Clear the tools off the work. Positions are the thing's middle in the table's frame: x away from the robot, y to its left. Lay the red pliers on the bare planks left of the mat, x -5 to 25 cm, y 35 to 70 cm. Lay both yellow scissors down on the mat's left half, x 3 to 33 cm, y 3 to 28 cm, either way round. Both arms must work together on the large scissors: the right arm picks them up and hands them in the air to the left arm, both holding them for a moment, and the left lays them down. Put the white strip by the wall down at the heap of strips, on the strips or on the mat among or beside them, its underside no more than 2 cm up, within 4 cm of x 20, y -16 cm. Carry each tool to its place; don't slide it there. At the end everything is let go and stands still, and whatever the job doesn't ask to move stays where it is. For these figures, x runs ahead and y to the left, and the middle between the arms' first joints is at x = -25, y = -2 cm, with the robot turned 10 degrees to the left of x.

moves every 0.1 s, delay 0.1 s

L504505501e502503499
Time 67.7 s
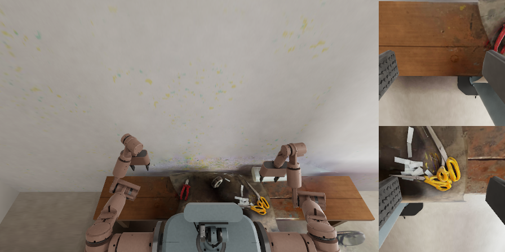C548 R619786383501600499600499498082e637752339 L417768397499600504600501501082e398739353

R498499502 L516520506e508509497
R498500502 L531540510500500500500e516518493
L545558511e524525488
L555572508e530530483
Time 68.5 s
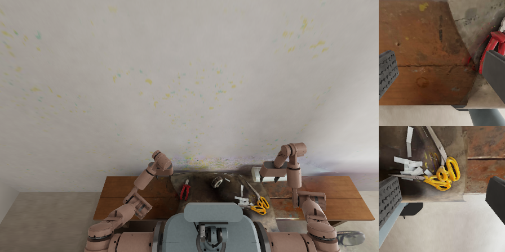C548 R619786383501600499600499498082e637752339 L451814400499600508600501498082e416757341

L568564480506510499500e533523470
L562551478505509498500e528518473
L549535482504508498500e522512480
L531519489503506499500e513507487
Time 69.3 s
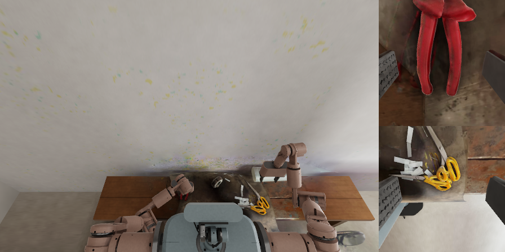C548 R619786383501600499600499498082e637752339 L483842390504599516599499484082e431768327

L501498502
L501499502
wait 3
L500503501500501500500
L500507502
L499507502
L499506501500501501500e495497507
L500505501e494496508
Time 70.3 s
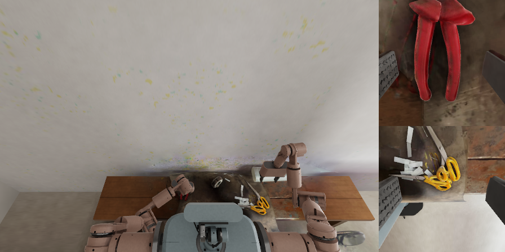C548 R619786383501600499600499498082e637752339 L484844391504598517598499483082e431768327

L499505501
L499505501
L500505501500501500500
L500504500
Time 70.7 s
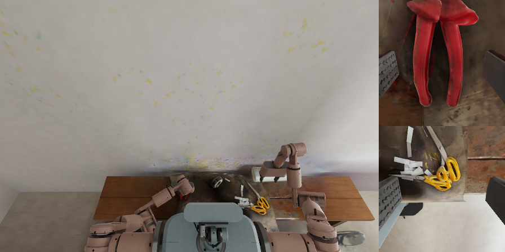C548 R619786383501600499600499498082e637752339 L483846391504598517598500482082e430767329

L499503500
L499504500
L500504500
L500503500
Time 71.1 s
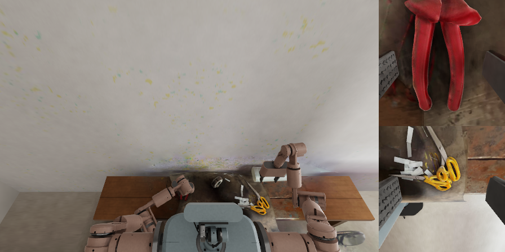C548 R619786383501600499600499498082e637752339 L483848391504598517598500481082e429767329

hold
L500502500
L500503500
L500503500
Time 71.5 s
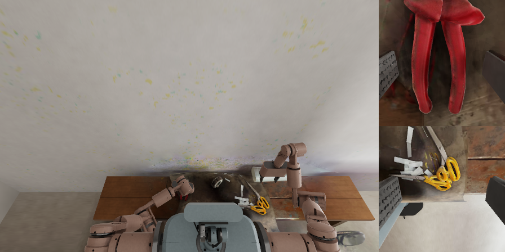C548 R619786383501600499600499498082e637752339 L483849391504598517598500481082e429767329

hold
L500502500
L500503500
L500503499
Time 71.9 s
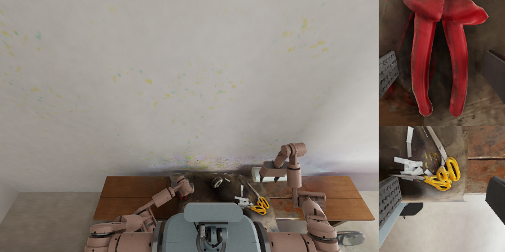C548 R619786383501600499600499498082e637752339 L483850391504598517598500481082e429767329

L500502500
L500502500
hold
hold
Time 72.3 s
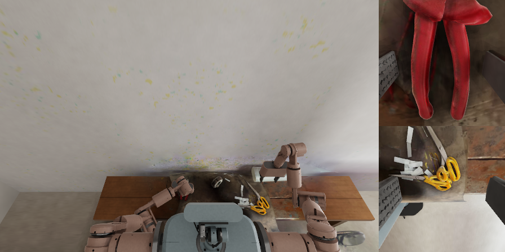C548 R619786383501600499600499498082e637752339 L483851392503598517598500481082e429767329

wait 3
L500501499500501500495
L500502498500501500495
L500502498499500500489
L500502498500500500489
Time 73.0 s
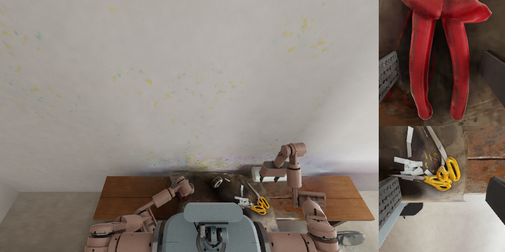C548 R619786383501600499600499498082e637752339 L483851391503599517598500481076e429767328

L500501499500500500489
L500501499500500500489
L500500499500500500489
L500500499500500500489
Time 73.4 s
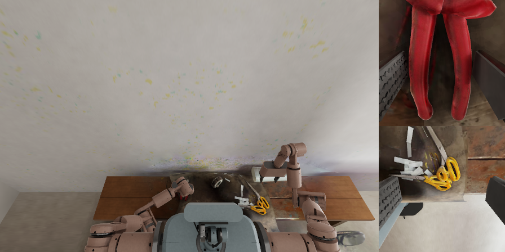C548 R619786383501600499600499498082e637752339 L483852391503599517598500481060e429767328

L500501500500500500489
L500500500500500500495
L500500500500500500495
L500500500500500500495
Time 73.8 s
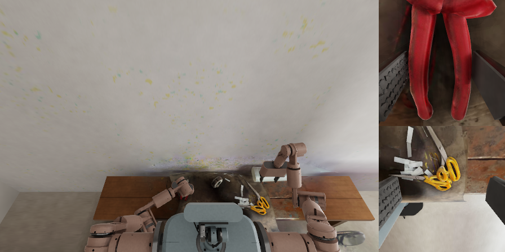C548 R619786383501600499600499498082e637752339 L483852391503599517598500481058e429767328

L500494500500500500505
L500488500
L500488500
L499489500
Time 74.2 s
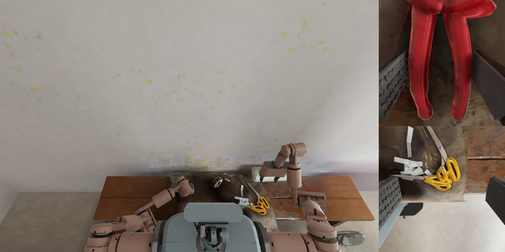C548 R619786383501600499600499498082e637752339 L483849390503599516598500481058e429768328

L498487500
L498489500
L497489500
L496487500
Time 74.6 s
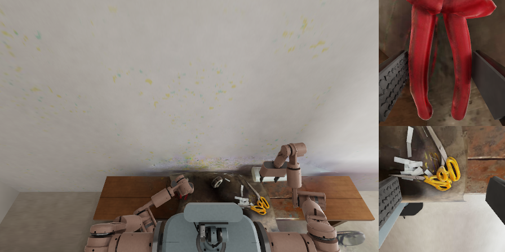C548 R619786383501600499600499498082e637752339 L482844390503599516598500481058e428767328

L496489501
L498495500
hold
hold
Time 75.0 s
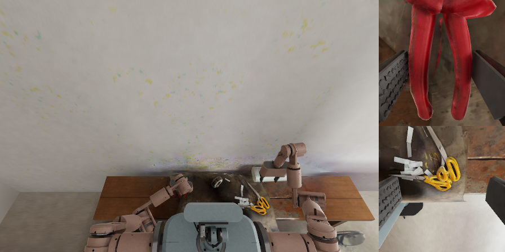C548 R619786383501600499600499498082e637752339 L481841390503599516598500481058e427768328

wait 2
L485504499499496499500e491504496
L446513495498484498500e468513483
L400518492497471499500e444519468
L371516487498466501500e433516459
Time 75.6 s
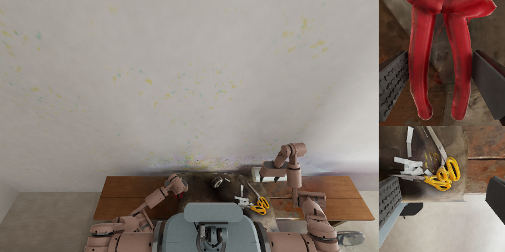C548 R619786383501600499600499498082e637752339 L467843389503599515600497497058e419770324

L374506486501469503500e436510459
L413499489502480503500e457504470
L462499494501492502500e481501487
L492500498
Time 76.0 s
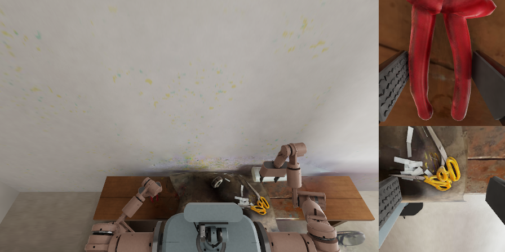C548 R619786383501600499600499498082e637752339 L424846385494599515594500534058e397774311

hold
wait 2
L500502500
L501505500
L500505500
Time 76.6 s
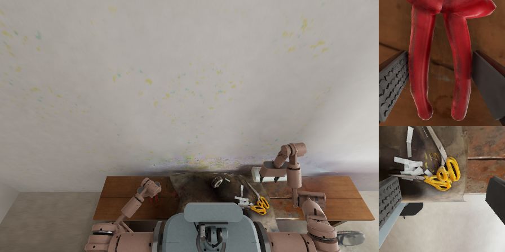C548 R619786383501600499600499498082e637752339 L423846385494599516594500535058e396774310

L500504500
L500504500
L500504500
L500503500
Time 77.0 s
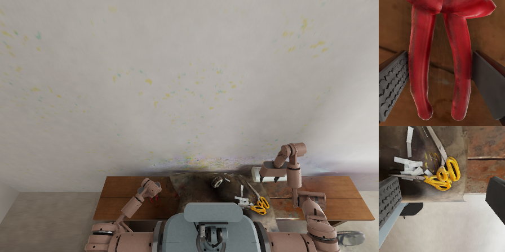C548 R619786383501600499600499498082e637752339 L423847385494599516594500535058e396774310

L500502500
L500502500
L500503500
L500503500
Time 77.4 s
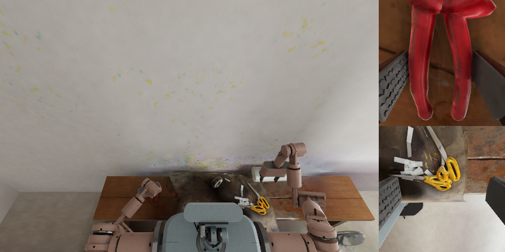C548 R619786383501600499600499498082e637752339 L423848385494599516594500535058e396774310

L500503500
L500502500
L500502500
L500502500
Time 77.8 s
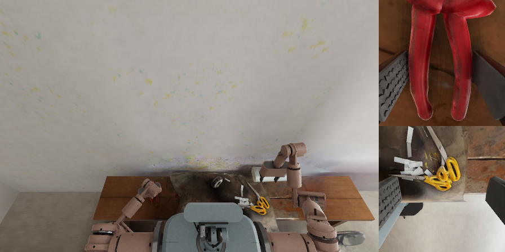C548 R619786383501600499600499498082e637752339 L423849385494599516594500535058e397774310

L500503500
L500503500
L500502500500501500500
L500502500
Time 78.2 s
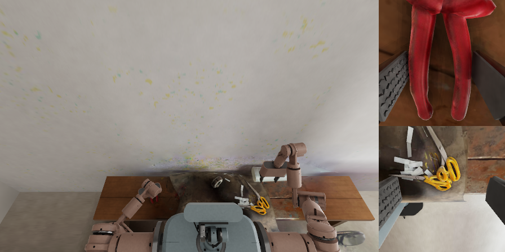C548 R619786383501600499600499498082e637752339 L423851385495599516594500534058e397775310

hold
hold
hold
hold
L500500500500500500520
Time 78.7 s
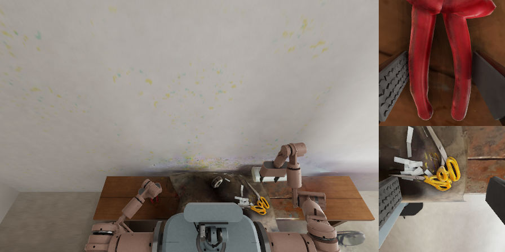C548 R619786383501600499600499498082e637752339 L424851385495599516594499534058e397775310

L500500500500500500520
L500500500500500500508
hold
hold
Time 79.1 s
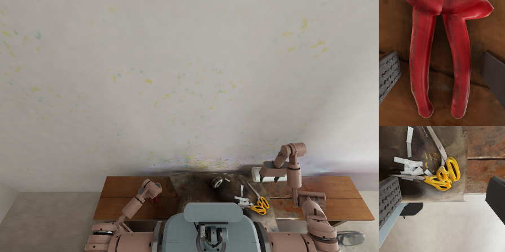C548 R619786383501600499600499498082e637752339 L424851385495599516594499534077e397775310

hold
L500494500
L500488500
L499486501
L500490500
L500489500
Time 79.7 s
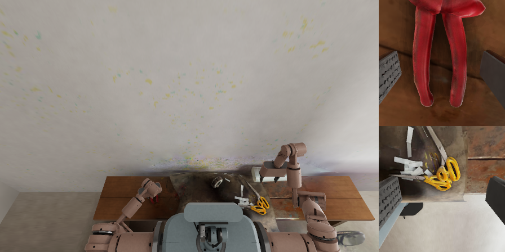C548 R619786383501600499600499498082e637752339 L424847385495599516594500534077e397774310

L500487500
L500486501
L500490500
L500496500
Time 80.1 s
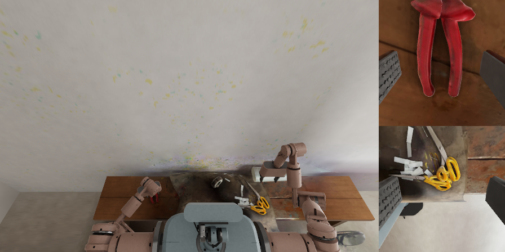C548 R619786383501600499600499498082e637752339 L424842385495599516594500533077e396774311

hold
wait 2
L504499500500499499500e503500502
L515498501499495497500e509500505
L531496502497490493500e517500511
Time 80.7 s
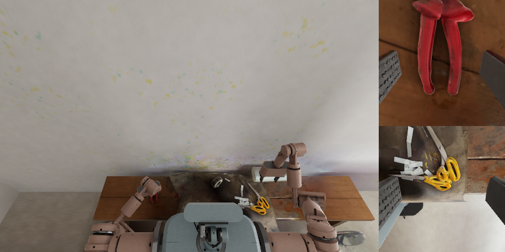C548 R619786383501600499600499498082e637752339 L425841385495599515593499536077e397774312

L547491503496486489500e524499515
L559487502494483486500e530497517
L570481501492482484500e535495520
L578474500491481484500e539492522
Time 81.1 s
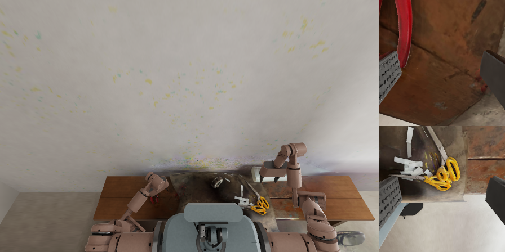C548 R619786383501600499600499498082e637752339 L445837385509599508581488557077e407773318

L583468498489481484500e542489523
L584462495487482484500e543486523
L583457492486484485500e543483522
L579454489486487487500e542481519
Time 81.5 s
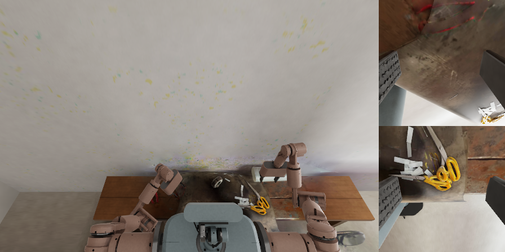C548 R619786383501600499600499498082e637752339 L479824383531595496557485581077e424768327

L570453486486489489500e539480517
L561456485487491491500e534481514
L549462486489494493500e527483511
L535471489492496496500e520487508
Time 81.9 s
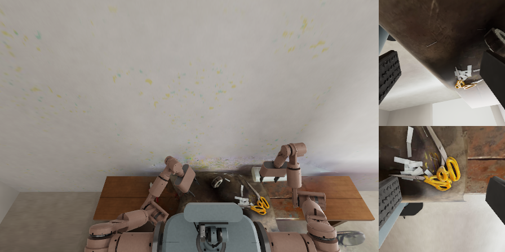C548 R619786383501600499600499498082e637752339 L506806377546587484540496591077e438761333

L520482493496498498500e512492504
L509492497e505497501
L502498499
L500500500
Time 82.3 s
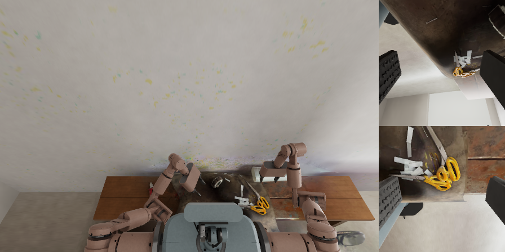C548 R619786383501600499600499498082e637752338 L514800374549585480537500593077e443758335

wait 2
R500504501e500502498
R500517503501497501500e501508492
R499533506502493502500e502516483
R498548506502490502500e501522475
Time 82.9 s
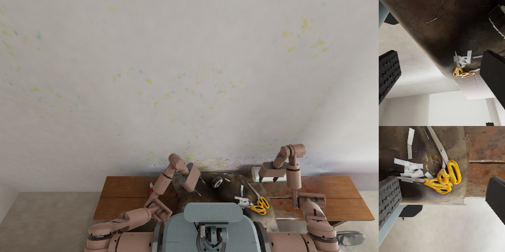C548 R618790384500600500600500502082e637754336 L514800374549585480537500593077e443758335

R500559503502489502500e502525468
R501566499503488501500e503526463
R503569494503488501500e503525459
R504568490503488500500e502523459
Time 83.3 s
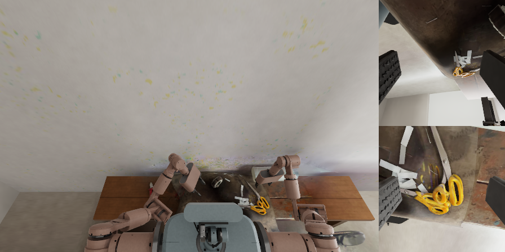C548 R618815386496600505598502520082e638764323 L514800374549585480537500593077e443758335

R506564486503489499500e502519460
R506553485502491499500e502515465
R505541485501493500500e502510473
R503524490501496500500e501506483
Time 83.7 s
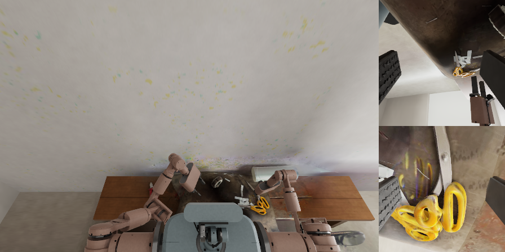C548 R620839382496600509594501535082e638771309 L514800374549585480537500593077e443758335

R502509495e501502492
R501502498
hold
hold
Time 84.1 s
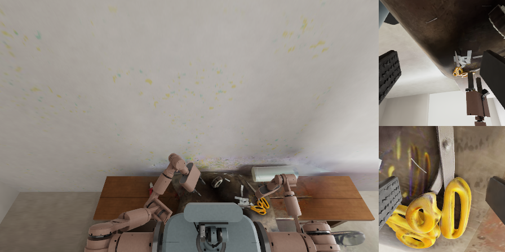C548 R621843380496600509593500537082e639772305 L514800374549585480537500593077e443758335

hold
R500503501500500500494
R501506502500500500494
R502507502
R501506502
R500505501
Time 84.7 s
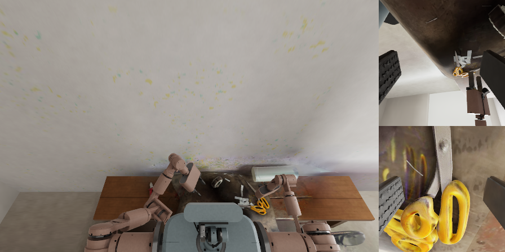C548 R621845380496599509593500537077e639772305 L514800374549585480537500593077e443758335

R500505500
R501505500
R501504501
R501504501500501500500
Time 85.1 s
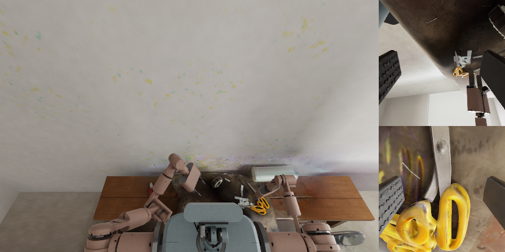C548 R622847381496599509593500536077e638773305 L514800374549585480537500593077e443758335

R500503500
R500503500
R500503500
R500502500
